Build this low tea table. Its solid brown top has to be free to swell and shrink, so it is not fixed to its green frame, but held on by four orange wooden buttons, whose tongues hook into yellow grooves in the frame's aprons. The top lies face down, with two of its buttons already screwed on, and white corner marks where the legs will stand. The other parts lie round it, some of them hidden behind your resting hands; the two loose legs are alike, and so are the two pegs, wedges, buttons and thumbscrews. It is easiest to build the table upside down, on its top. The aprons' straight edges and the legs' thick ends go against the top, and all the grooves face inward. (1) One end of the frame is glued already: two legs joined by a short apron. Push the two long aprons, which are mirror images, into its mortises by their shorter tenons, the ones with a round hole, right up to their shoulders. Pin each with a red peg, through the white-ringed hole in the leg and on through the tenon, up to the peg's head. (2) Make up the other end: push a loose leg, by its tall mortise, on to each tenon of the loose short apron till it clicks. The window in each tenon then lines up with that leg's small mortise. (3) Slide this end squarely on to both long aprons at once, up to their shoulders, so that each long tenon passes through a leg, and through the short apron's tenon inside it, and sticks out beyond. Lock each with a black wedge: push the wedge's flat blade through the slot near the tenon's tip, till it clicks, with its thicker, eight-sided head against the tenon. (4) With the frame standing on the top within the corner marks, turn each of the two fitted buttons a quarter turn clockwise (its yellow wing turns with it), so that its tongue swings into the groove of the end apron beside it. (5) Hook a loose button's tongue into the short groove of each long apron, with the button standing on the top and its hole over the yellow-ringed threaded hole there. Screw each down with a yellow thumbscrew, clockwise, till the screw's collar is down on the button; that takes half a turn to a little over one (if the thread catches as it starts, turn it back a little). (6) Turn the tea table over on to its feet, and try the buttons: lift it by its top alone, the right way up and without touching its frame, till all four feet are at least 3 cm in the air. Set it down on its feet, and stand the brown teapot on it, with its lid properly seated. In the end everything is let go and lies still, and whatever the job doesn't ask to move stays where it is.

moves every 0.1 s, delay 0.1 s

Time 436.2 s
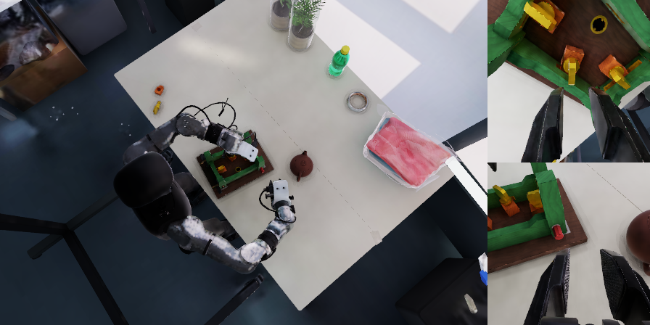C575 R524789313488552584599500514027e500742246 L485790338493600504461501408023e455730341

R499495505503501500500 L501499502
R499495505
R499496504
R500497502
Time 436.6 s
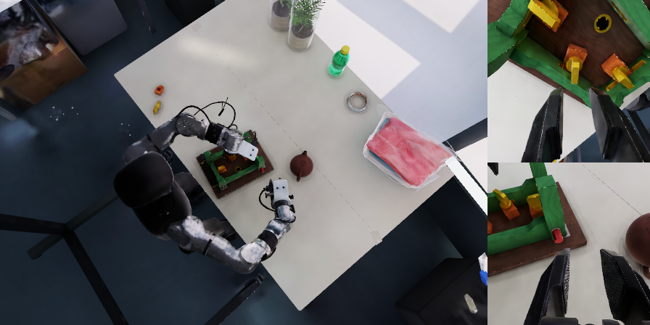C575 R524789313489551585599500513027e500742246 L485790339493600505461502408023e455730341

hold
hold
hold
hold
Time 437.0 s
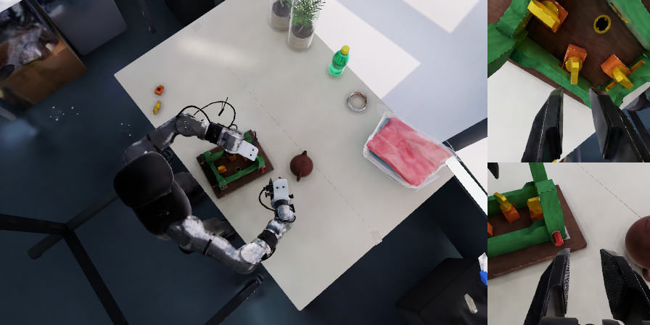C575 R524788314489550586599500513027e500742246 L485790339493600505461502408023e455730341

L499508499499502500513
L498514499499502500513
L498515499499502500507
L499512499
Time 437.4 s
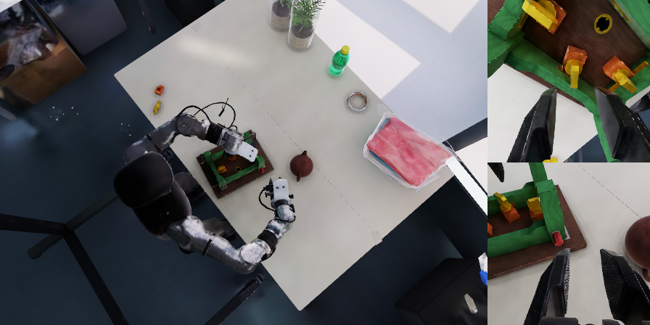C575 R524788314489550586599500513027e500742246 L485793338493600504460501408035e455732342

L500510499e500499499
L499510499e501497498
L498510501
L498510500
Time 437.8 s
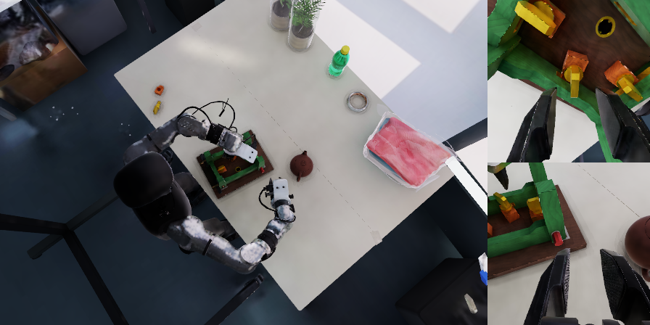C575 R524788314489550586599500513027e500742246 L485796338494600504459501409035e455732342

L498509500
L498509500
L499507499
L499504499
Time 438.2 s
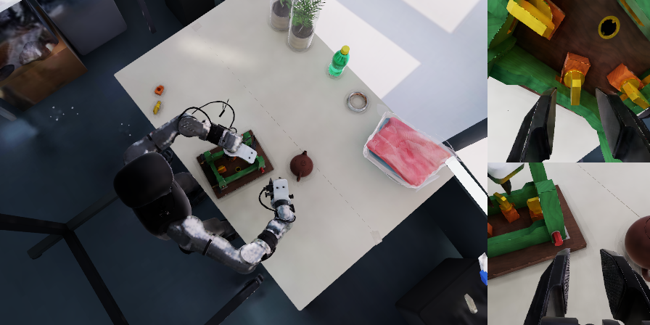C575 R524788314489550586599500513027e500742246 L485799338494600504459501409035e455733342

L499502500
hold
hold
hold
L499501500500500501465
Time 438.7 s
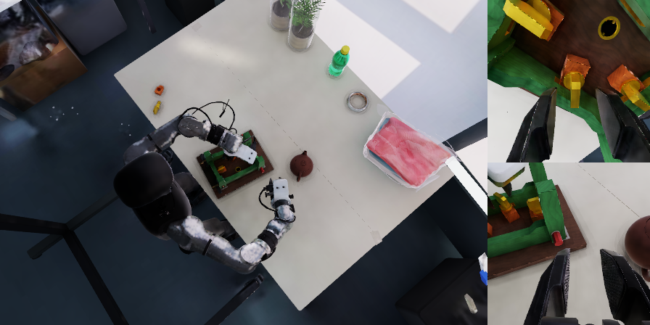C575 R524788314489550586599500513027e500742246 L485799338494600504459501409035e456734342

L499500500500500501465
L500500501500500500480
L500500498499501500494
L500500498499501500494
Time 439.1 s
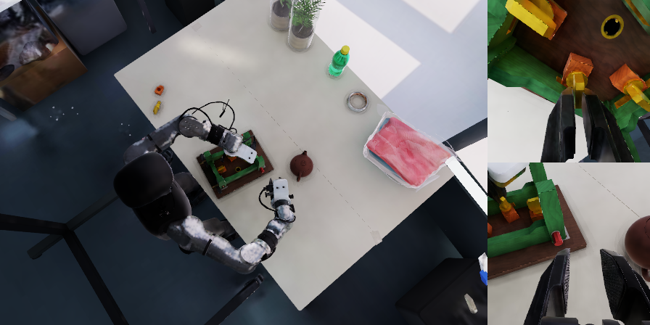C575 R524788314489550586599500513027e500742246 L485799339493600504459501409007e456734342

L500500498499500500494
hold
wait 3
L500500499500508500494
L500501499500516500494
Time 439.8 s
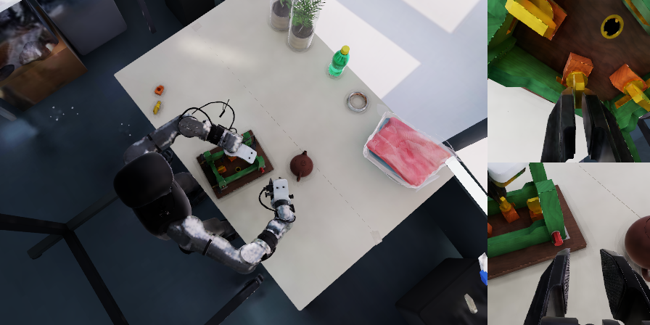C575 R524788314489550586599500513027e500742246 L485799339493600504459501409007e455734342

L500501500501522500494
L500501500501524500494
L500501500501524500494
L500501500500524501494
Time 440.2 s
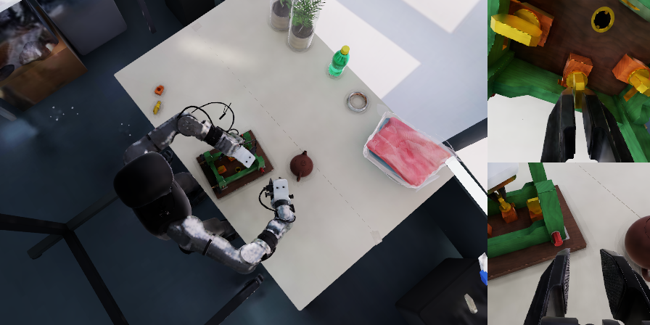C575 R524788314489550586599500513027e500742246 L485799339495600505439501421007e455731343

L500502500500524501494
L500502501500524500494
L500502501501524500494
L500502500501524500494
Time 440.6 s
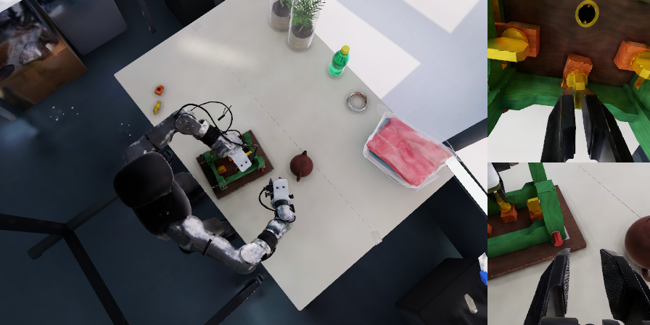C575 R524788314489550586599500513027e500742246 L484799339496600506419500441007e453729344

L500502501501533500494
L499502500501541500494
L500502501501547500494
L500502500501549501494
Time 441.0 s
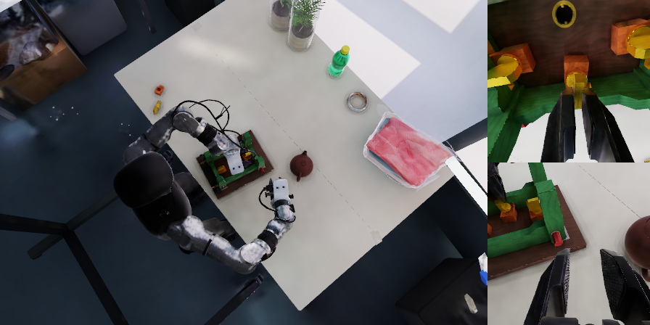C575 R524788314489550586599500513027e500742246 L484800339499600508403500476007e452727345

L500502501501549501494
L499502501502549500494e492502511
L500502501501549500494e492504511
L500501501501549500494
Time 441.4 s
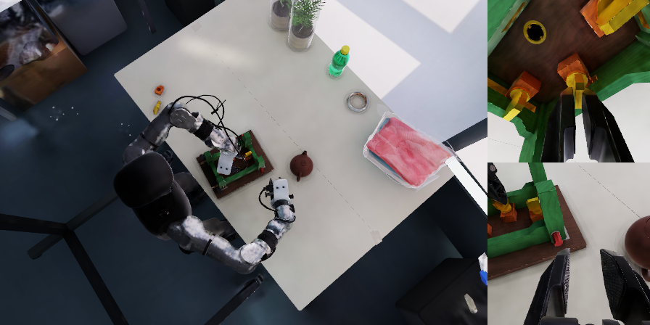C575 R524788314489550586599500513027e500742246 L484800339502600507405500533007e449726348

L501501501501549500494
L500502501501549500494
L500502501501548500494
L500502502500548500494
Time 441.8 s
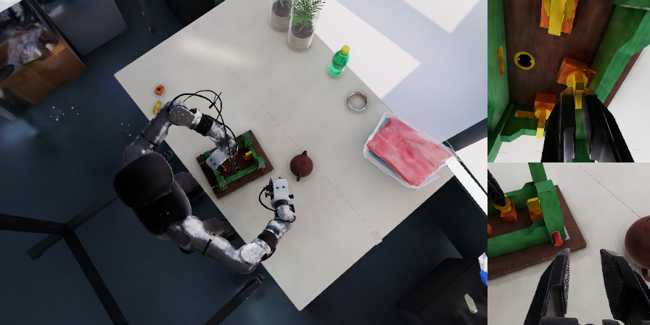C575 R524788314489550586599500513027e500742246 L484800338505600506439499579007e448727350

L500502502500547500494e502507501
L500501501500547501494e503508500
L500501501501547501494
L500502501501547501494
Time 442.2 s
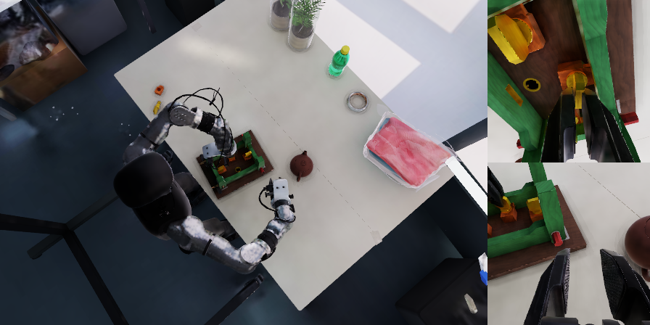C575 R524788314489550586599500513027e500742246 L484800339507600501492499600007e449728350

L501502501501547500494
L501501501501548500494
L501501501501532500494
L501501501501516500494
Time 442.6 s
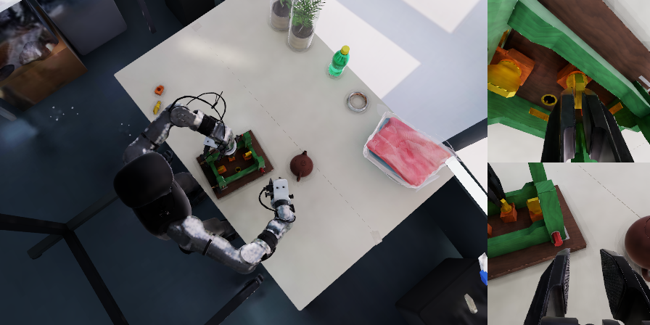C575 R524788314489550586599500513027e500742246 L484801339506600498545499589007e449728349

L501501501500504500494
hold
hold
hold
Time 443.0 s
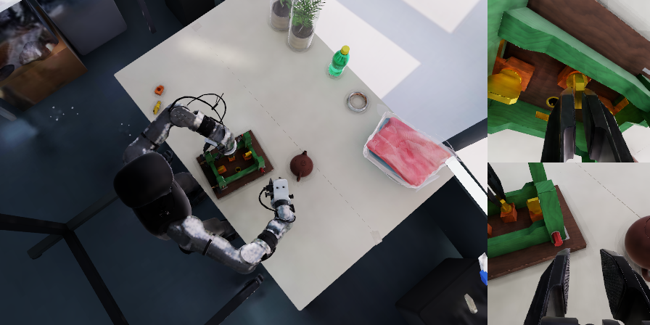C575 R524788314489550586599500513027e500742246 L484801339506600497552499585007e449728349

L501501501500500500536
L501501500500500500536
L499501501500500501526
L499500501500500501507
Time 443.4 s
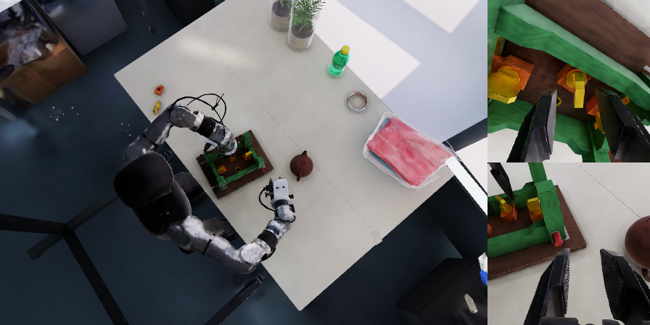C575 R524788314489550586599500513027e500742246 L484801338506600497553500585038e449728349

hold
hold
hold
hold
